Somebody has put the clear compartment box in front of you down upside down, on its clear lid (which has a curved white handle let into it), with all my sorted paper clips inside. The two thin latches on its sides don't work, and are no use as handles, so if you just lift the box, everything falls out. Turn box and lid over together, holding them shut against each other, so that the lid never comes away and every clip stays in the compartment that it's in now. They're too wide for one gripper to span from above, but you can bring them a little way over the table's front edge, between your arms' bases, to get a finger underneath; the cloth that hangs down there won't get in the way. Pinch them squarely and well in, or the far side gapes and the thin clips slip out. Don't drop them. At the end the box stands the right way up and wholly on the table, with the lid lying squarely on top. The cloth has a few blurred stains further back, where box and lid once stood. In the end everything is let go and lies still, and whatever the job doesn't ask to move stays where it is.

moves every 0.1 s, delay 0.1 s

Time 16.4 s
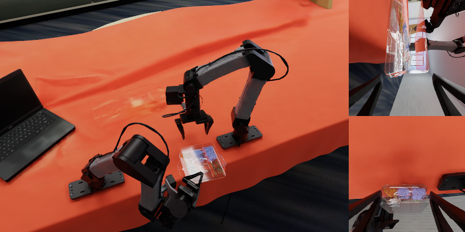C543 R522697438510596475597496524098 L523707388561505579506400502098

R496466530512500505500 L493495514500495498500
R499466530513500505500 L493494513500495498500
R501466531513500505500 L493494513500495498500
R500462533514501507500 L492495513500495499500
R497466530513501507500 L493495512500496500500
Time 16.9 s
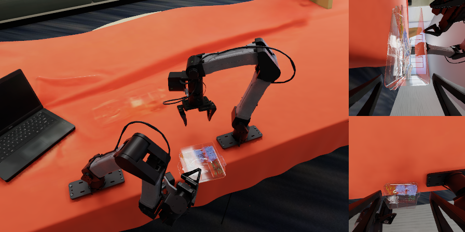C543 R524685447508599486597495523098 L522706392557505582504400503098

R499471527512501506500 L493495512500496499500
R498476524511501505500 L494494511500496499500
R497478523510501506500 L494493510500496498500
R495479522510501507500 L495493509500496498500
R494481520509501507500 L494493508500497498500
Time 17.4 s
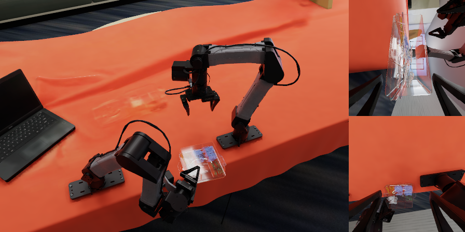C543 R527678452508600494598494521098 L521707394555505583505400502098

R493482519508500507500 L495493508500497499500
R492483518508500507500 L494494508500497499500
R492483518508501507500 L495493508500497499500
R492483518508501508500 L494493509500496499500
R491485517508501508500 L494493509500496499500
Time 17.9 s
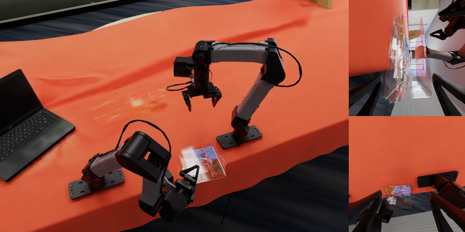C543 R528676454507600497598493520098 L520706395555505583504400503098

R490487515507500507500 L494493509500496500500
R489488514506500507500 L495493509500496500500
R488489513506500507500 L495494509500496500500
R488490513506500507500 L495494508500497499500
R488490512506500507500 L495494508500497499500
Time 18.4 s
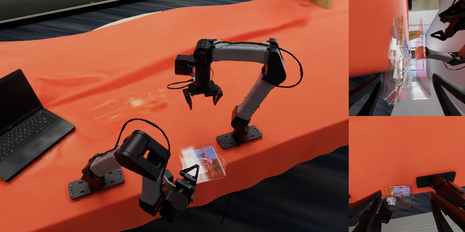C543 R529674455507600499598494520098 L520706395554505584504400503098

R489492511505500507500 L495495507
R491495508503500505500 L495497506
R494498504502500503500 L496499504
R496499502 L497501503
R498500500 L498501501
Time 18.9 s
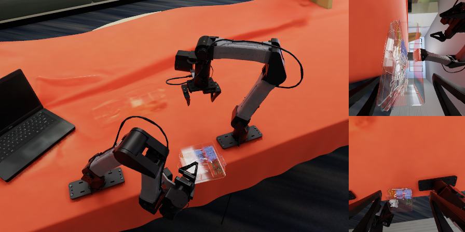C543 R526672458502600503598498520098 L519704397552504585503400503098

hold
hold
hold
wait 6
L500501500501500501484
L500501500501500501484
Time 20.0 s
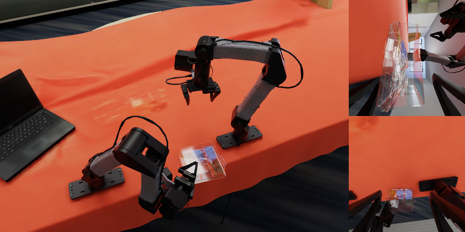C543 R526672458501600504598498520098 L519704397552504585503400503092

L500501500501500501491
hold
L502501498
L503501497
L503500497499501499486
